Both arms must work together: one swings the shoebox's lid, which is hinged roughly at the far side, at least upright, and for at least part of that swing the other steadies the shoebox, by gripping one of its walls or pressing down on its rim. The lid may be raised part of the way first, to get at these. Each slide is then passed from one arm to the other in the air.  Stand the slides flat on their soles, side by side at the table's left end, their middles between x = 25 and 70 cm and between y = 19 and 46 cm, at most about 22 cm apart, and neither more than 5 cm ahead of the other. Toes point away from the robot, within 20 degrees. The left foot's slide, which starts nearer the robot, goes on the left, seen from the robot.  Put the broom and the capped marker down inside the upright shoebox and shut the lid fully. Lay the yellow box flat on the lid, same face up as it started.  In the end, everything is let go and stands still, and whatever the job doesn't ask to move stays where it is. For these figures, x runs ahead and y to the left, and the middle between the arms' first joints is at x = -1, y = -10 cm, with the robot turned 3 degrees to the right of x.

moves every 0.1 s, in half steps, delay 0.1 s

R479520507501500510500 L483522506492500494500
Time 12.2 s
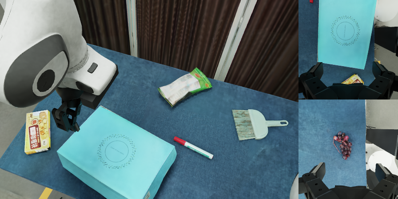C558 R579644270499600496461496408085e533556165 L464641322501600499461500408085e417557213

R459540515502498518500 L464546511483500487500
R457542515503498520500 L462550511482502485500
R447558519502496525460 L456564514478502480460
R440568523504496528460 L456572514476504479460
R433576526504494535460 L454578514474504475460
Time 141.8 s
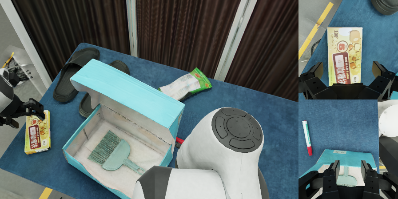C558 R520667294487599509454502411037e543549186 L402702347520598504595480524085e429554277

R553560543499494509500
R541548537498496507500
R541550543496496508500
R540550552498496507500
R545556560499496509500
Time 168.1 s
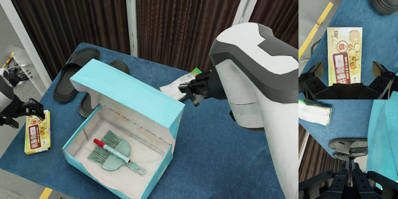C558 R522651349440570538446499416001e544553222 L402702347520598504595480524085e429554277

R516524498501494497499
R517520500501494497499
R515516501
R515516501
R515514501
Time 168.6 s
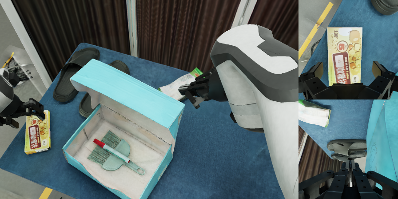C558 R522652348439571536448499415001e544553223 L402702347520598504595480524085e429554277

R513514502
R508510504
R501504504
R496500506
R496496506
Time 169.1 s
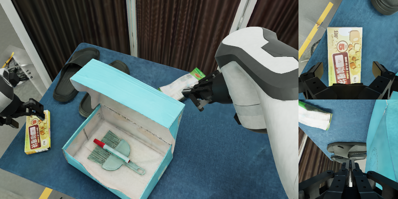C558 R525655348439571536449500414001e544553224 L402702347520598504595480524085e429554277

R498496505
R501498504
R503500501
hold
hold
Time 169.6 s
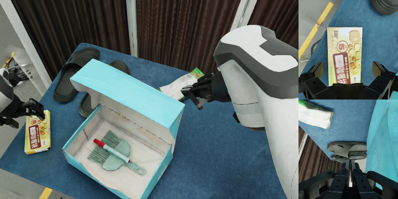C558 R524654349439571536449500414001e543553225 L402702347520598504595480524085e429555277

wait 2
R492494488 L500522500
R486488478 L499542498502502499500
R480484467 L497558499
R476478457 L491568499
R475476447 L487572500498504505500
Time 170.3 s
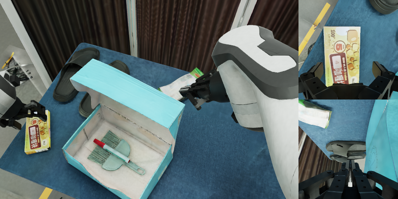C558 R522654348438570535450500413001e544553223 L404706346522597506594477523085e429556280

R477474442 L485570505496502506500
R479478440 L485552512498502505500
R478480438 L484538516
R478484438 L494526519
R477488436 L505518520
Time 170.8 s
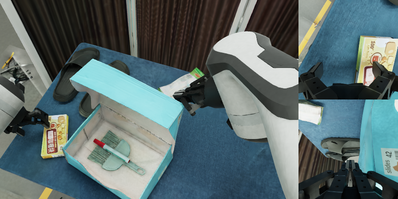C558 R518650341438570535450499413001e546551217 L404712345521598505595478522085e431559287

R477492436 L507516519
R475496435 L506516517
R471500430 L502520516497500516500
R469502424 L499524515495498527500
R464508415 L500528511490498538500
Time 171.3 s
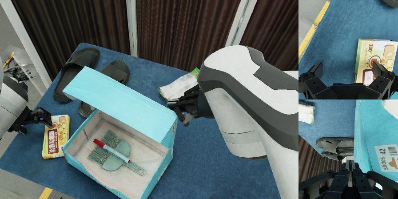C558 R513650334438570535450499413001e549550210 L405713347518598506596481522085e433560288

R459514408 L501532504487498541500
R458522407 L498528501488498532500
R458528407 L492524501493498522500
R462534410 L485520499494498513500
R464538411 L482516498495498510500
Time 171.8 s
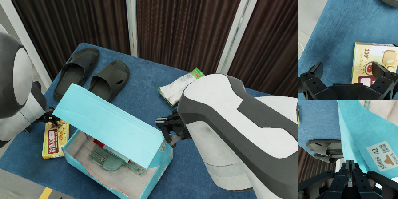C558 R505654321438571534450498414001e551549203 L408715348504600502598496522085e439561289

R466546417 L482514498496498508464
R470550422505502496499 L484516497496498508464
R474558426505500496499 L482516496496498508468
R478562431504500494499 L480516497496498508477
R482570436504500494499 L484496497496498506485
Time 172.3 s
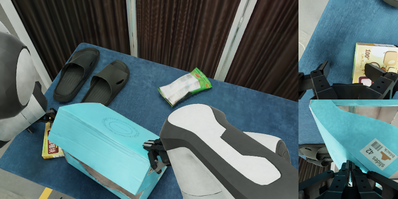C558 R499662311437570535449498414001e551549201 L407715347502600501597498522059e440561290

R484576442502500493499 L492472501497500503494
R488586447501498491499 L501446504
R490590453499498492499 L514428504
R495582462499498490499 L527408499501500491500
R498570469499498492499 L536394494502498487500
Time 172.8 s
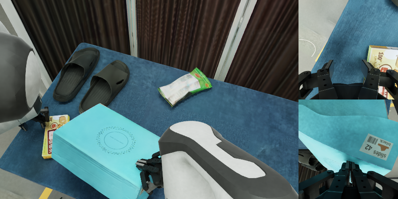C558 R495675303437569537448499415001e547549205 L400709349493600499597507522049e439559285

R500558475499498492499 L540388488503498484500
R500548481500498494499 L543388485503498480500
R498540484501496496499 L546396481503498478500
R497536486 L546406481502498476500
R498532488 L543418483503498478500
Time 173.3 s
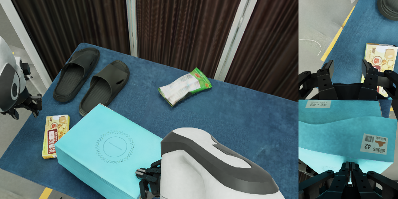C558 R494682300439570537448499415001e543550210 L400693349491600499597509522049e429552269

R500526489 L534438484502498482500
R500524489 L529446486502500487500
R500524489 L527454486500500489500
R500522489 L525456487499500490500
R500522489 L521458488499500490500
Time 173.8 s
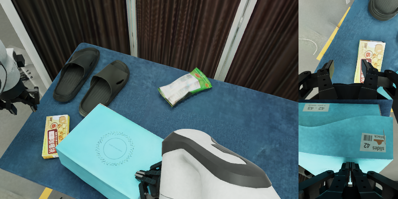C558 R494685300438570537448500415001e541550213 L403684349496600501597504523049e417550256

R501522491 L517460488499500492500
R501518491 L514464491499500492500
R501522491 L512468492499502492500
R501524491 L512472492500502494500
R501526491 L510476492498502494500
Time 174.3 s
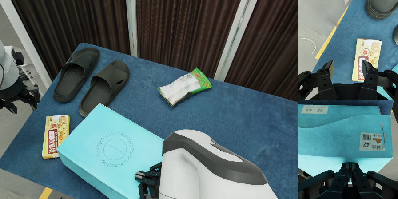C558 R494687300438570537448500414001e540551214 L404682348497600501597503523049e415550253

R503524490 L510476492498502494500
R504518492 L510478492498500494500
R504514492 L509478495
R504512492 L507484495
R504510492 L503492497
